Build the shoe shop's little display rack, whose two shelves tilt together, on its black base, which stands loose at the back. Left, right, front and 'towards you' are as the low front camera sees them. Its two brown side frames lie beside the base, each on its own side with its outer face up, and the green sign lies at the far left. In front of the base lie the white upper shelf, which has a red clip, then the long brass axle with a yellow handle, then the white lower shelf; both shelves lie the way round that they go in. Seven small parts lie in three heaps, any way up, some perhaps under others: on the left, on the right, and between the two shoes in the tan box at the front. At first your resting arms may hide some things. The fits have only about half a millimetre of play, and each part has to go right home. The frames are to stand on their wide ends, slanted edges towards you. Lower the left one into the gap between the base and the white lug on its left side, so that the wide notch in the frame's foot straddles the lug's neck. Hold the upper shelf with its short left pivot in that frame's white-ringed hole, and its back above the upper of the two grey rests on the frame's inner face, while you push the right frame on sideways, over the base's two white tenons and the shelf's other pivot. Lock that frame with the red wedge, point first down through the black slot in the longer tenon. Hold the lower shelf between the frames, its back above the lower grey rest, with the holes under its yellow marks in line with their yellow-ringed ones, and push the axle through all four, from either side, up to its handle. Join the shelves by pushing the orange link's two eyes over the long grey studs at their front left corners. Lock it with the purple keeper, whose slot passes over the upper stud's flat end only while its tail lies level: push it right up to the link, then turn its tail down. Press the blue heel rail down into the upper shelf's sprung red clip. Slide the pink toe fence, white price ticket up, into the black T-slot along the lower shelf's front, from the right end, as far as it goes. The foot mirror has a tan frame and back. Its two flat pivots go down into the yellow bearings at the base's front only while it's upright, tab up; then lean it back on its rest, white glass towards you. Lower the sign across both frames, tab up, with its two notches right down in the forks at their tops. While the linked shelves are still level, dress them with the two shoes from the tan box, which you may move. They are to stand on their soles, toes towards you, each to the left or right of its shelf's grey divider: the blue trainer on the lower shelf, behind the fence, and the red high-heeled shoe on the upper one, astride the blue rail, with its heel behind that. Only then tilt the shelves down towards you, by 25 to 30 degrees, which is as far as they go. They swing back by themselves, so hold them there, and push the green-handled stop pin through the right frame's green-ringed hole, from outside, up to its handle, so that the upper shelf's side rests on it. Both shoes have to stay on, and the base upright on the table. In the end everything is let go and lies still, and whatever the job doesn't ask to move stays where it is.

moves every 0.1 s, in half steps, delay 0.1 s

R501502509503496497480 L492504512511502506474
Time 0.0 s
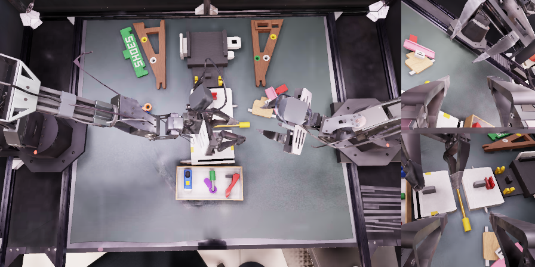C579 R536664292429566524480514403054 L525665284594533503478555580054

R501504517504492493480 L483506524522506510474
R503508535509482486489 L466506552545512522486
R503510547510476482500 L451502576563516527500
R502510556508476482500 L440504591571522534500
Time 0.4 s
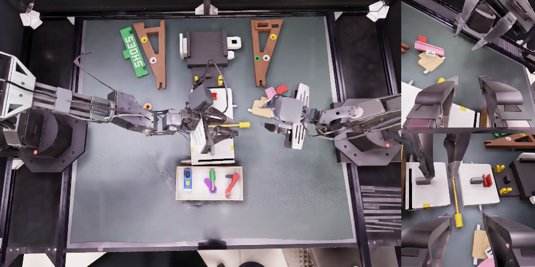C579 R537666296433571522492523403035 L520668289590543505478536591028

R499504554506476483500 L434508596571524539500
R494500555506476483500 L431510597570528543500
R493502557506478483500 L432512595566530543500
R492504567509474480500 L432512595561536544500
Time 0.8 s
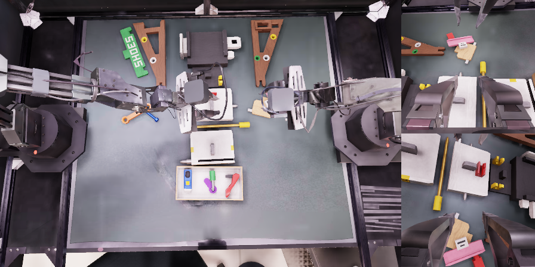C579 R539670308442579517517533407035 L509672305579560513492488599028

R495506577513468475500 L432512595558538547500
R496510594517460468500 L435510592548542546500
R499512603521454463500 L440504591540542543500
R500516612524450462500 L441502592534544543500
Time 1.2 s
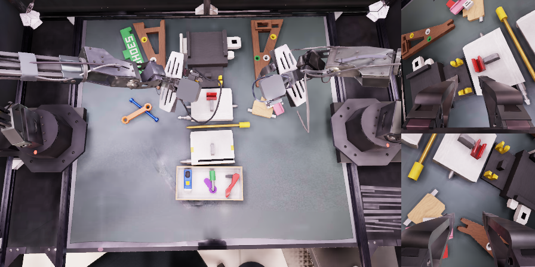C579 R541674323456589514549537421035 L495677321561577519529456585028

R499516616528448461500 L443500593532546542500
R498514618531446460500 L441504594526548542500
R500514618531446460500 L439512593523552546500
R501514621531444460500 L438514595517554544500
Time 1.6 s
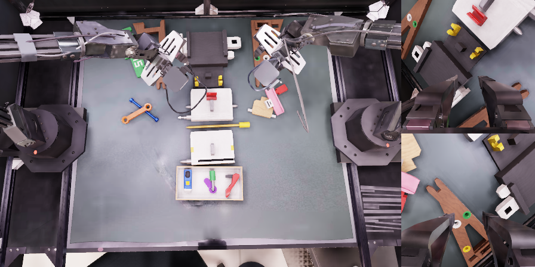C579 R543679343477596518582529450035 L484679337544588518567455559028

R503516623533444458500 L438512595511554542500
R501514621532446460500 L438512595506558540500
R501510616532446462500 L436512597500560538500
R497504590524460472500 L448512578496548530500
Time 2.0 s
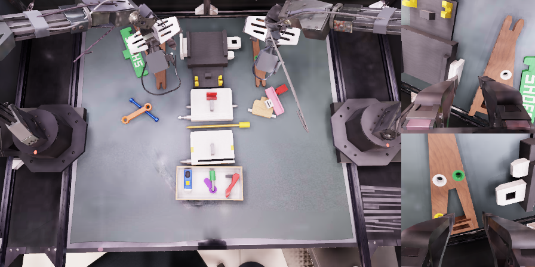C579 R544684364495595531599509488035 L472683353525596512593473524028

R497496566519472481500 L461506561497534522500
R492488537511486493500 L482500534499518510500
R490486518506494500500 L497494514499506504500
R491484508 L504492506
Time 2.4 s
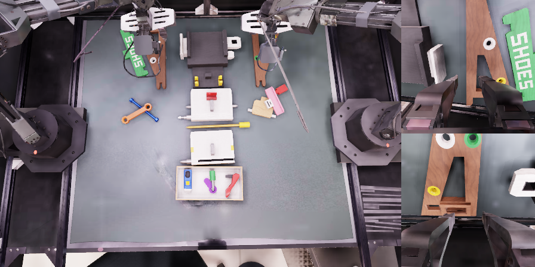C579 R545686374501592539600497504035 L466685362514599506599486505028

R492484506 L503492505
R492484506 L504492506
R492484506 L503492503
R492484504 L503494503
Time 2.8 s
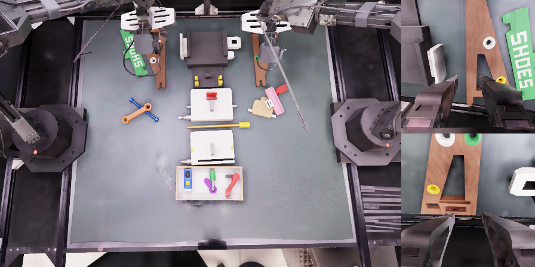C579 R545686374501592539600497505035 L466685362514599506599486505028

R493486502 L503496503
R497490501 L501496503
R497490501
R497492501
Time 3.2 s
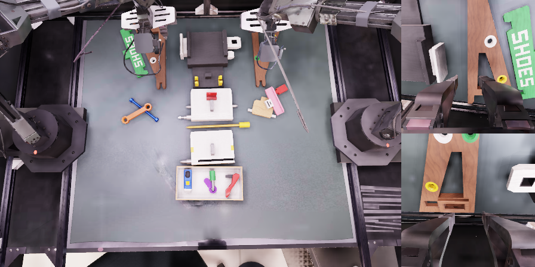C579 R544685375500592540600498505035 L466684363514599506599486505028

hold
hold
hold
hold
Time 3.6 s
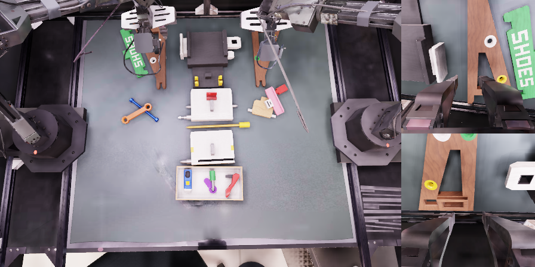C579 R544684375500592540600498505035 L466684363514599506599486505028

L500506500
L499510502
L499526504
L497540501
L496550501
L494550498
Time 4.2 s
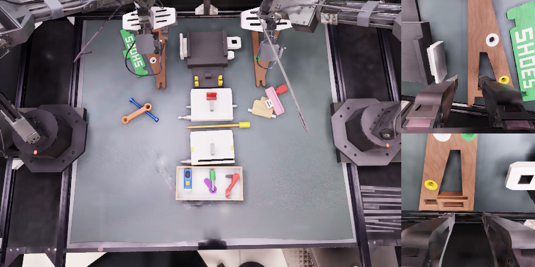C579 R544684375500592540600498505035 L466688364515599507599485505028

L494542498
L496536494
L494534494
L494532492
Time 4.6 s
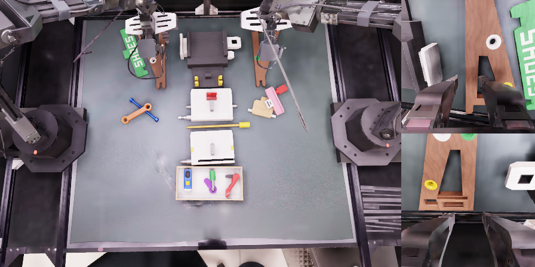C579 R544684375500592540600498505035 L466693365515599507599485505028

L494526492
L494524494
L494524494
L494524494
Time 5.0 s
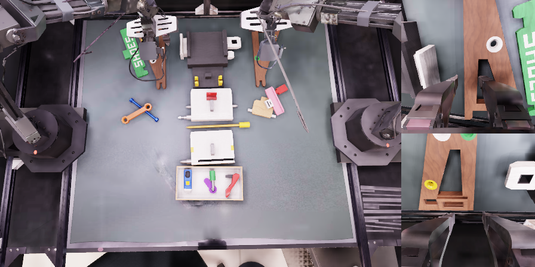C579 R544684375500592540600498505035 L466696364515599507599485505028

L494522494
L494518494
L494514492
L494512494
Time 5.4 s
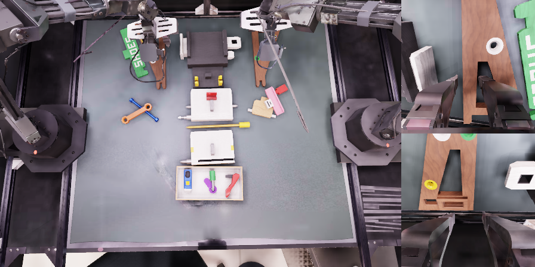C579 R544684375500592540600498505035 L466698365515599507599485505028

L494510494
L494510494
L494508494
L495506496
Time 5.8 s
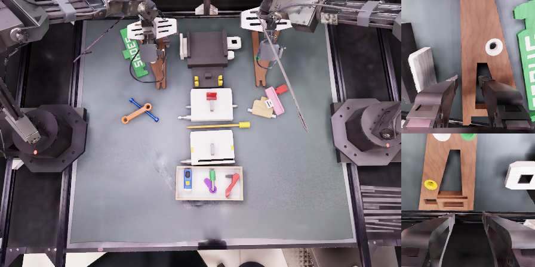C579 R544684375500592540600498505035 L466699364514599507599485505028

L497504497
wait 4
L500506500
L502510501
L500508500
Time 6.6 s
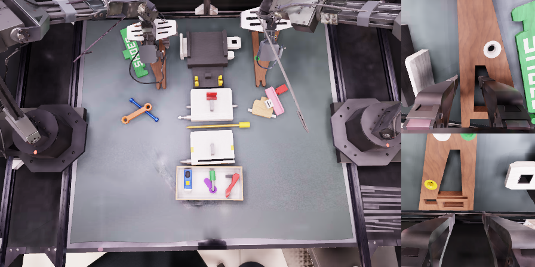C579 R544684375500592540600498505035 L466700364514599506599486505028

L498506499
L501506498
L498506499
L498506499
L498506499
L501506498
L501506498
L501506498
L498506499
L498506499
L499506497
L499506497
L499506497
L500502500
L501498503
L499498502500500500471
L501498503500500500471
L501496503500500500481
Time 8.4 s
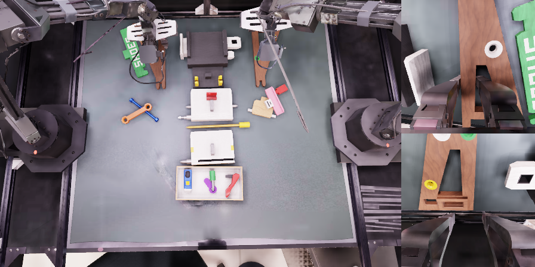C579 R544684375500592540600498505035 L466700364514599506599486505020

L502498501500502500481
L503496503502500501481
hold
hold
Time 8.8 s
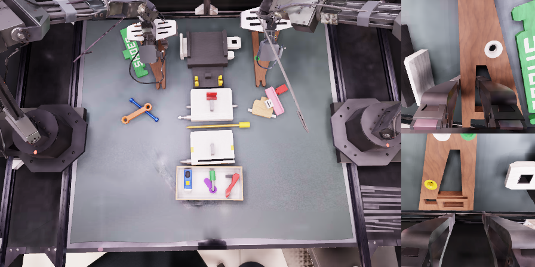C579 R544684375500592540600498505035 L466700364514599506599486505020

hold
L502498501
L502498501
hold
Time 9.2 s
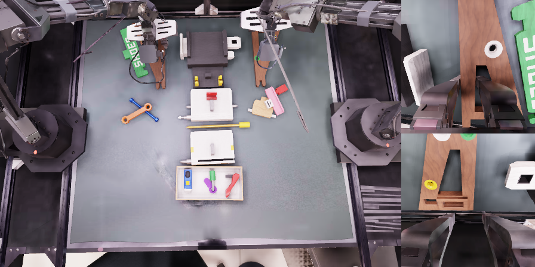C579 R544684375500592540600498505035 L465700364514599506599486505020

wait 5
L502486501
L502476501
L504448501497498497490
L506420502494496492490
L515398505482482477490
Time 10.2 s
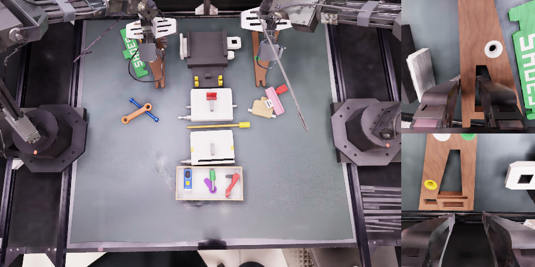C579 R544684375500592540600498505035 L465696364513599505599487506020

L519394506469472466490
L522396510460462457490
L527398507453458451490
L530404506450456447490
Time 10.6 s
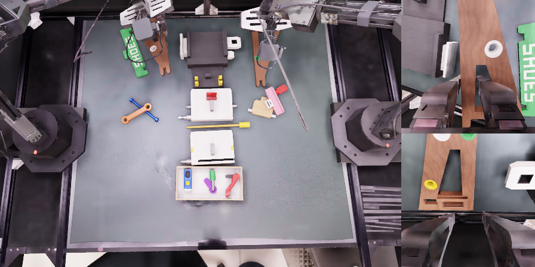C579 R544684375500592540600498505035 L469681364532594490592472527020

L532410505448454447490
L532418506448454447490
L533422509449454445490
L532436506448454447490
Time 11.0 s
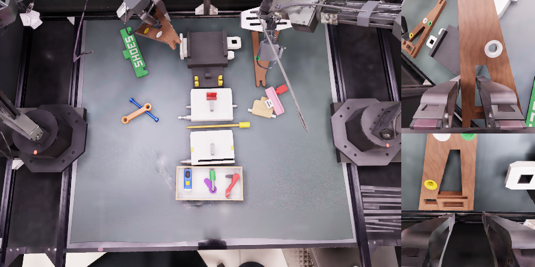C579 R544684375500592540600498505035 L474668365562574476570461560020

L528448503446454448490
L528458503444452447490
L528466505444452447490
L527480509446452448490
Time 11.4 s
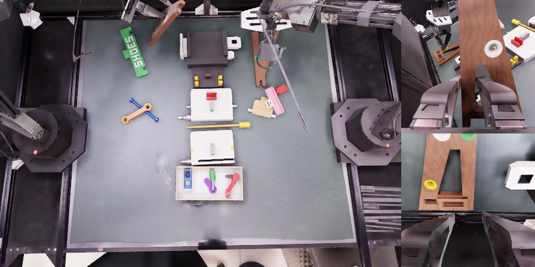C579 R544684375500592540600498505035 L479660366587544479537468587020

L524492510444454447490
L523504514448456453490
L523512514455462457490
L527526509469474473490
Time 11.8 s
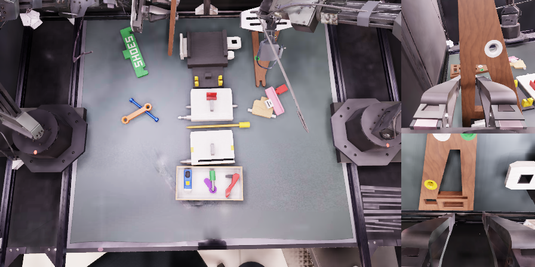C579 R544684375500592540600498505035 L483659368599512496505491599020

L525534506480486483490
L519530506491494490490
L513524504496498494490
L509508503
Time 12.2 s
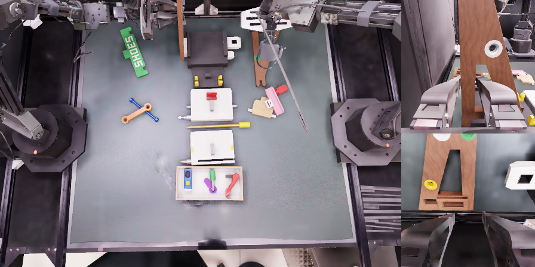C579 R544684375500592540600498505035 L487665370600504504496503600020

L506498502
L503494499
L503492497
L503494497
L503494497
